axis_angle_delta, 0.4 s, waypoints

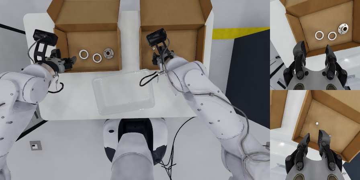R 598 -140 122, 41 18 -89, 39 -92 0, 25. L 595 265 138, 43 -11 -90, -26 -97 0, 62. Camera 546 -31 710, -19 0 -98, -3 -100 1

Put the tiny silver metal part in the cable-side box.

done
